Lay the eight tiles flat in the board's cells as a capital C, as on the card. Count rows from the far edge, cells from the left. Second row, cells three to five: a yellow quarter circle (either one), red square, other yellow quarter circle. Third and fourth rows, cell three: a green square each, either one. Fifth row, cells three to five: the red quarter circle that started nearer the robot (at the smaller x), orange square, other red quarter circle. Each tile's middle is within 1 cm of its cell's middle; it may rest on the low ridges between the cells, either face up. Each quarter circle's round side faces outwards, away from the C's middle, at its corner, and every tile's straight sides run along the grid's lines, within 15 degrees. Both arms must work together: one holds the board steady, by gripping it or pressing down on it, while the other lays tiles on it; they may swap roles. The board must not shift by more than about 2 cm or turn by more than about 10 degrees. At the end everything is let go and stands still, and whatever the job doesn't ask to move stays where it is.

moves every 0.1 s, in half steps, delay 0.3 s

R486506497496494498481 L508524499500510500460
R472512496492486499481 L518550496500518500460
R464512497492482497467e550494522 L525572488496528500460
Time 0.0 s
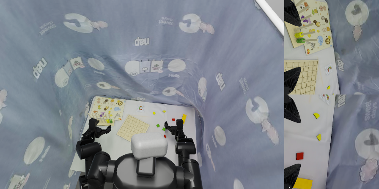C559 R567838390490557581599504510092e573799255 L433808372531560574593497464093e430795254

R464514497492482495476e556492525 L533574487496534500460e458476474
R478510496494488497485 L519548490496522502460e456478484
R474510496494486497480 L517548488496524502460
R463518495490482495483 L533554491500534502468
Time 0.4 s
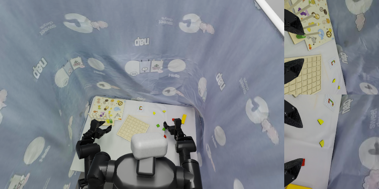C559 R561841389483562576598503520062e578799258 L439818372544559567584498446047e427794251

R455522496490478495484 L535572487498538502482
R455520496490478495492e536490541 L539572487498540502495e452484522
R459522494489478493500e536490541 L535572487498538502500e453488532
R461520495491480493500 L533570489498538502500
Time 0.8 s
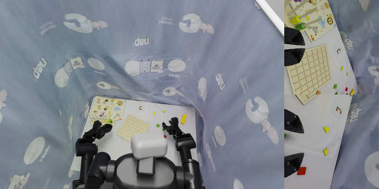C559 R555843388477567571596503529045e583798263 L444827371554560559574499433003e420791250

R474514496493486495500 L524548494498524500500
R478516498493488495500 L520548496498522500500
R478520498495488494500 L524554494500524502500
R476520496496488496500 L520560494498524502500
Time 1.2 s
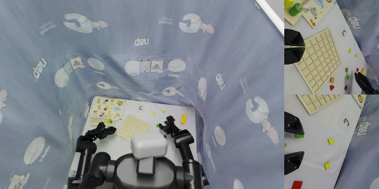C559 R547847387470572562591502542039e588796270 L450840369567561543554500416000e412789256

R488514497496494498500 L514536497498514500500
R494510501498496498500 L506528499500506500500
R494512499 L504530500500506502500
R492512497498496498500 L504534498
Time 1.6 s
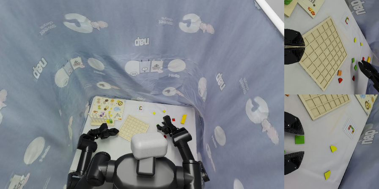C559 R543850386467575557587501549039e590796274 L455850368572561532541499409000e410789263

R496512498 L504524502500504500500
R496508500498496498500 L502520500
R498508498 L502516500500504500500
R500508500 L502514500
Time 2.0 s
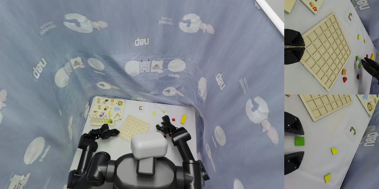C559 R541852386467576556586501551039e590795275 L456855368573562530538500407000e411790265

R500512498 L502512500
R500514498 L500512500
R500514498 L500512502
R500512498 L500512502
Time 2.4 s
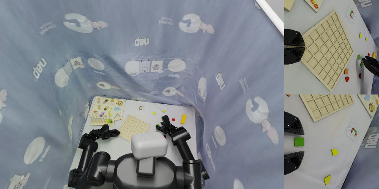C559 R541853386466576555586501552039e590795276 L456858368574561528536500407000e411790267

R500508498 L498510498
R500504498 L496510496
L496510496
L496510496
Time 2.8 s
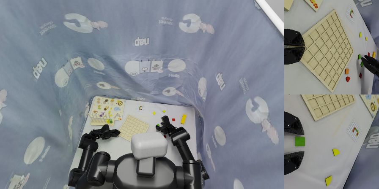C559 R541855386466576555586500552039e590795276 L456859368574561528535501406000e411791268

L496510496
L496510496
L496510496
L496510496
R496506498 L496510496
R492510499 L496510496
R492510499500498500500 L496510496
R494510501 L496510496
R500510500 L496510496
R502508500 L496510496
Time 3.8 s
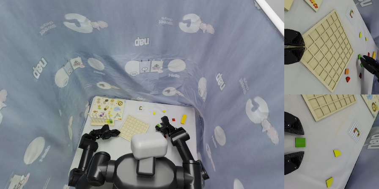C559 R540857386466576555585500552039e590796276 L456859368574561528535501406000e411791268

R500506502 L496510496
R500508500 L496510496
R500508500 L496510496
R500506500 L496510496
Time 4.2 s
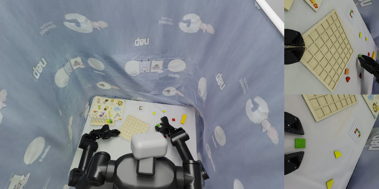C559 R540859386466576555585500552039e589796276 L456859368574561528535501406000e411791268

R500506500 L496510496
R500506500 L496510496
R498506500 L496510496
R498508498 L496510496
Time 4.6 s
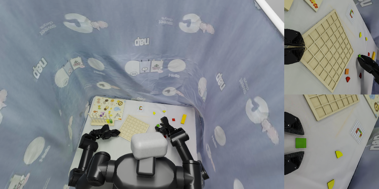C559 R540860386466576555585500552039e589796276 L456859368574561528535501406000e411791268

R500510498 L496510496
R500500500 L496510496
R500500500500500500500 L496510496
L496510496
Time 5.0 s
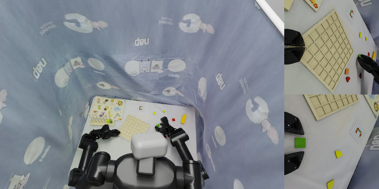C559 R540860387466576556585500552039e589796276 L456859368574561528535501406000e411791268

L496510496
L496510496
L496510496
R504504496 L496510496
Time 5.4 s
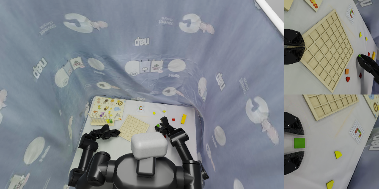C559 R539860387466576556585500553039e589796276 L456859368574561528535501406000e411791268

R505506493498500498500 L496510496
R505506493496500498460 L496510496
R503504494498500498460 L496510496
R503506494498500498469 L496510496
R503506494498500498477 L496510496
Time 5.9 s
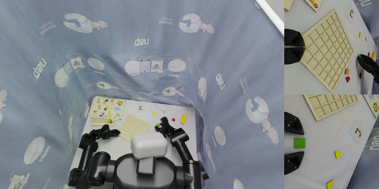C559 R540860387466576555585500553031e589796275 L456859368574561528535501406000e411791268

R503506494498500498477 L496510496
R503506494498500498477 L496510496
R492480495498498498490 L496510496
R482454496498496498490 L496510496
R450450504502488502490 L496510496
R431462510504482502490 L496510496
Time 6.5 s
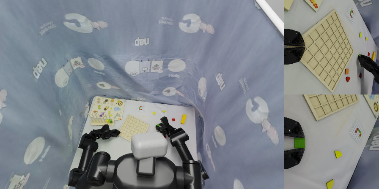C559 R540860386467577554585500553023e589796277 L456859368574561528535501406000e411791268

R420476503500480502490 L496510496
R448482505500486500490 L496510496
R450488504502486500490 L496510496
R438494503500484500490 L496510496
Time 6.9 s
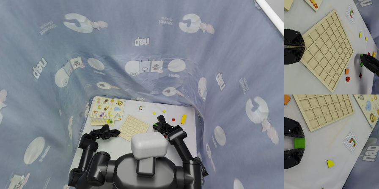C559 R528853386461577550579500561023e588795281 L456859368574561528535501406000e411791268

R420492503500480500490 L496510496
R446490505500486500490 L496510496
R448494505500486500490 L496510496
R438498503500484500490 L496510496
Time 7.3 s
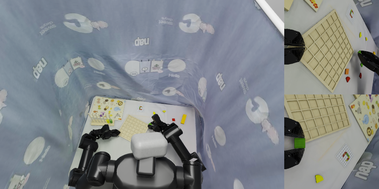C559 R517851386456577546572500569023e586794288 L456859368574561528535501406000e411791268

R418496503502480502490 L496510496
R446496503502486502490 L496510496
R450498502500486500490 L496510496
R438500503500484500490e482482546 L496510496
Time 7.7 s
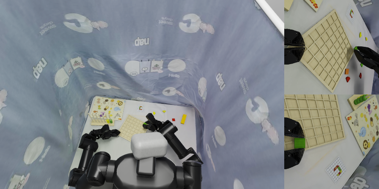C559 R507851386451577542565500576023e583793294 L456859368574561528535501406000e411791268

R424498505502480500490e476480550 L496510496
R450500504502486498490 L496510496
R460500503500490500490 L496510496
R460502502500490500490 L496510496
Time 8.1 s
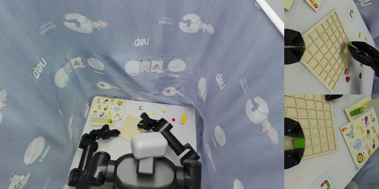C559 R495851386447577536556501583023e579791300 L456859368574561528535501406000e411791268

R462502503500490500490 L496510496
R468502503500492500490 L496510496
R476500504500494500490e496486522 L496510496
R480500502e502486522 L496510496
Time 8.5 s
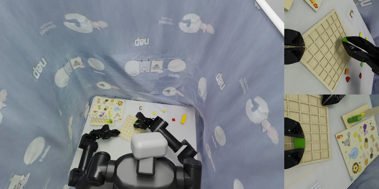C559 R485852387444577531549500587023e575789306 L456859368574561528535501406000e411791268

R490504503 L496510496
R498512502502498500490 L496510496
R496514500 L496510496
R498516500 L496510496
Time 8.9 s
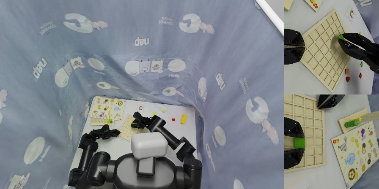C559 R482853387443577530547500588023e574787309 L456859368574561528535501406000e411791268

R498512498 L496510496
R494504499e503492510 L496510496
R494498499e503492512 L496510496
R502498504 L496510496
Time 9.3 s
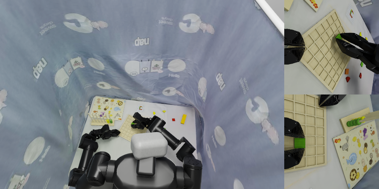C559 R482856387443577530546500589023e574787309 L456859368574561528535501406000e411791268

R502498502 L496510496
L496510496
L496510496
L496510496
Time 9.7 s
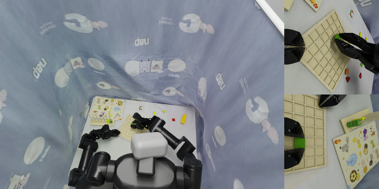C559 R481856387443576530546500589023e574786310 L456859368574561528535501406000e411791268

L496510496
L496510496
R496504498 L496510496
R494510497 L496510496
R496512496500500500505 L496510496
R498512496 L496510496
R498508498500500500509 L496510496
R498506498e503492512 L496510496
R498502500500500500514e505490514 L496510496
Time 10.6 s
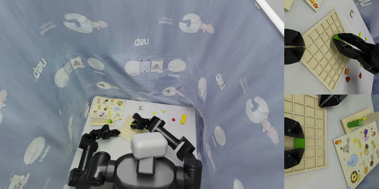C559 R481857387443576530546500589024e574786310 L456859368574561528535501406000e411791268

R504502504 L496510496
R502502502500500498506 L496510496
L496510496
R508480497498494500500 L496510496
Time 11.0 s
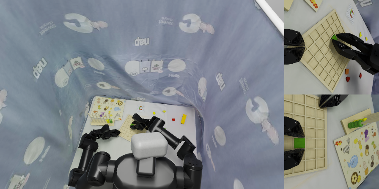C559 R480858387443576530546500589033e574785311 L456859368574561528535501406000e411791268

R516460495498488498500 L496510496
R538458493500478496500 L496510496
R549470486500468496500 L496510496
R561486485501464494500 L496510496
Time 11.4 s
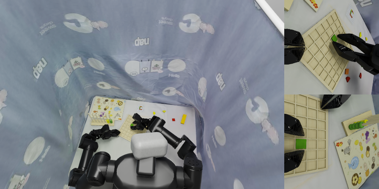C559 R482855385443578526542501591033e578783313 L456859368574561528535501406000e411791268

R561490485501462492500 L496510496
R561492481499462492500e546454522 L496510496
R563496484501464492500 L496510496
R567500486501466492500 L496510496
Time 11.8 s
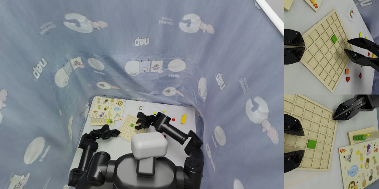C559 R492850381440579510518501598033e588776317 L456859368574561528535501406000e411791268

R565502482501464492500 L496510496
R565502484501464492500 L496510496
R565504484501466492500 L496510496
R563504484501466492504 L496510496
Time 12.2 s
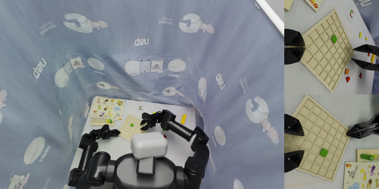C559 R503849376443582495491500600033e595769320 L456859368574561528535501406000e411791268

R563504484503464492500 L496510496
R563504486503464492500 L496510496
R565506484503466492500 L496510496
R565506484503466494500 L496510496
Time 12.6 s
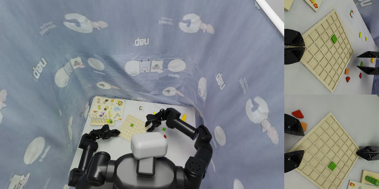C559 R515849372450584481465500593035e598764321 L456859368574561528535501406000e411791268

R565506482503466494500 L496510496
R565506484503466494500 L496510496
R563506484503464494500 L496510496
R563508484503464494500 L496510496
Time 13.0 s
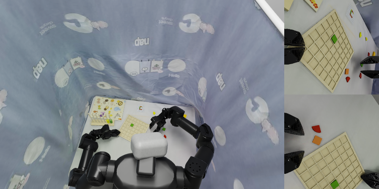C559 R527850368459587471441499581036e600761322 L456859368574561528535501406000e411791268

R561508485503464494500 L496510496
R559508483506466495500 L496510496
R555508485506468495500e500502498 L496510496
R539506491504480496500 L496510496
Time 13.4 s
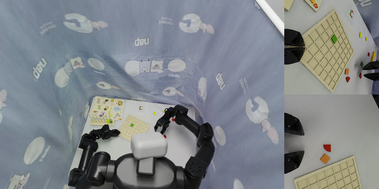C559 R538851364470589465424500565036e600760323 L456859368574561528535501406000e411791268

R528506494502486498500 L496510496
R525506492502482500500 L496510496
R530508493502484498500 L496510496
R522506494502486498500 L496510496
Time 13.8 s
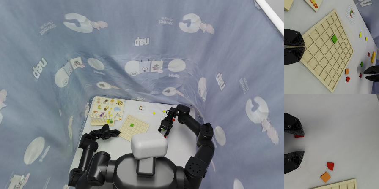C559 R548852361479590463412500548036e600760323 L456859368574561528535501406000e411791268

R516504495502490498500 L496510496
R510508497502494500500 L496510496
R506512499 L496510496
R506516499 L496510496
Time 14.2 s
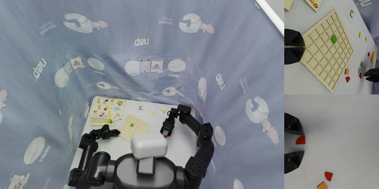C559 R553853359484591462408500539036e599760324 L456859368574561528535501406000e411791268

R502518498500496498500 L496510496
R502512498 L496510496
R500506498 L496510496
L496510496
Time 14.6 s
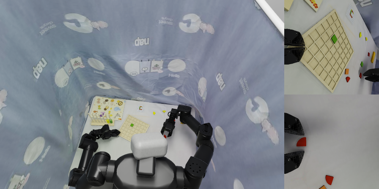C559 R554856359485592463407500537036e598760324 L456859368574561528535501406000e411791268

L496510496
L496510496
L496510496
L496510496
L496510496
L496510496
R497504494 L496510496
R499508490 L496510496
R499512492 L496510496
R502512496 L496510496
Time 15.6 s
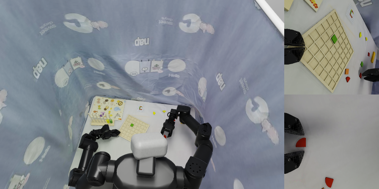C559 R554857359486592462407500536036e597761324 L456859368574561528535501406000e411791268

R502512498 L496510496
R500512500 L496510496
R500510500 L496510496
R500506500 L496510496
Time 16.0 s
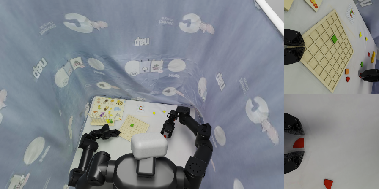C559 R554859358486592462407500536036e597761324 L456859368574561528535501406000e411791268

R500502500500500500463 L496510496
R500500500500500500463 L496510496
R500502500500500500472 L496510496
R500502500500500500477 L496510496
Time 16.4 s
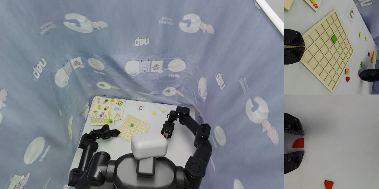C559 R554860358486592462407500536032e596762324 L456859368574561528535501406000e411791268

R500502500500500500477 L496510496
R500502500500500500477 L496510496
R492480501498506500490 L496510496
R484460501494510503490 L496510496
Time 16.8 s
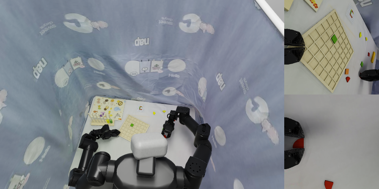C559 R554860358486591462407500535023e596762324 L456859368574561528535501406000e411791268

R466458505491520507490 L496510496
R453470510489532507490 L496510496
R448482505489536507490 L496510496
R448486503491534507490 L496510496
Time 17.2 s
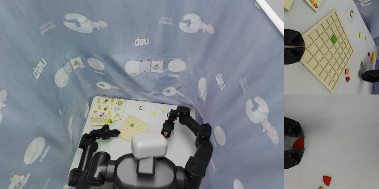C559 R550855358481590460410500543023e598761323 L456859368574561528535501406000e411791268

R446488505491534509490 L496510496
R444488505493536509490 L496510496
R446492505495536507490 L496510496
R444492503495536507490 L496510496
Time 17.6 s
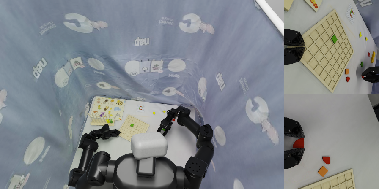C559 R541852360468586460422501563023e600762322 L456859368574561528535501406000e411791268

R442492503497536506490 L496510496
R444492503497536506490 L496510496
R442492503498536504490e514520473 L496510496
R442494503500536504490e508522473 L496510496
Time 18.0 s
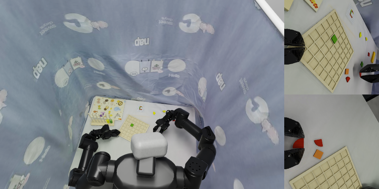C559 R528851362453582469445500584023e603764318 L456859368574561528535501406000e411791268

R440494501500536504490 L496510496
R444496501500536500490 L496510496
R442494501500536498490 L496510496
R438492501500534498490 L496510496
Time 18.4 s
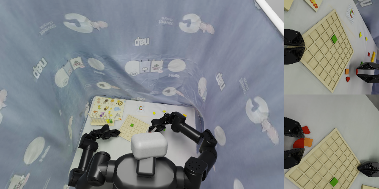C559 R517851363445581483470500595023e605767314 L456859368574561528535501406000e411791268

R436492502502534498490 L496510496
R436494502502536496490 L496510496
R436494500499534494490 L496510496
R436494500497534492490 L496510496
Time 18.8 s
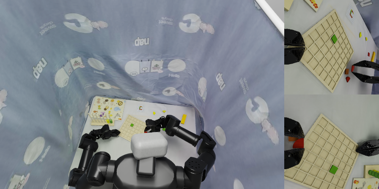C559 R507851365445584499498500600023e601772312 L456859368574561528535501406000e411791268

R438496503497534492490 L496510496
R442496501497530492490 L496510496
R462496499498520496490 L496510496
R470500501498516496490 L496510496
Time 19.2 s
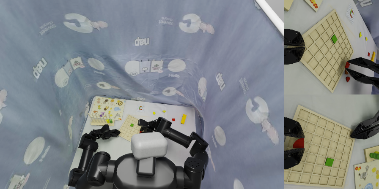C559 R496852366453587512524499597023e590779312 L456859368574561528535501406000e411791268

R478506504495520492490 L496510496
R468500501495518494490 L496510496
R476500502498514496490 L496510496
R486502503498508498490 L496510496
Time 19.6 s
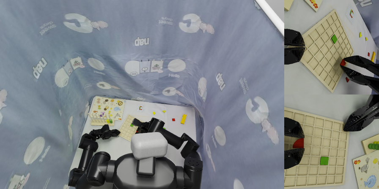C559 R490853367460590517537500593023e578784312 L456859368574561528535501406000e411791268

R494506501 L496510496
R498510502500504498490 L496510496
R498514502 L496510496
R494514499498504498490e499492510 L496510496
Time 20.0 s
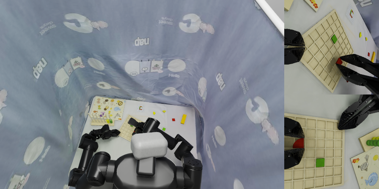C559 R486853367462591518543500590023e570786311 L456859368574561528535501406000e411791268

R498512500e503490514 L496510496
R503502506 L496510496
L496510496
L496510496
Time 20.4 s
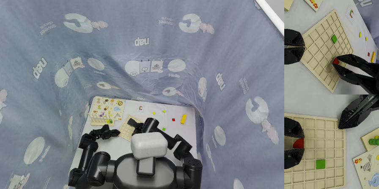C559 R485856367464592518546500589023e569786312 L456859368574561528535501406000e411791268

L496510496
L496510496
L496510496
L496510496
L496510496
L496510496
R500506500 L496510496
R500514498500498500490 L496510496
R502516498500498500505 L496510496
R504514500 L496510496
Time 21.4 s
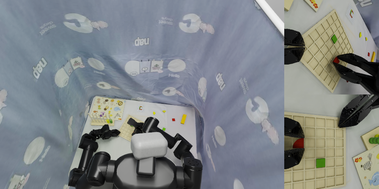C559 R485856367464591519546500589023e569785313 L456859368574561528535501406000e411791268

R502506502500500500509e511490511 L496510496
R502504500e511488513 L496510496
R507502505502500498514 L496510496
L496510496
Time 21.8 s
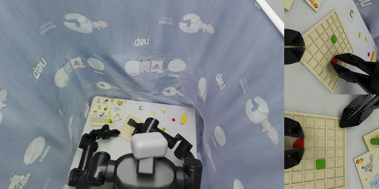C559 R485858366463591518544501590024e570785313 L456859368574561528535501406000e411791268

L496510496
R500500502500500500493 L496510496
R500500502500500500491 L496510496
R500500500500500500492 L496510496
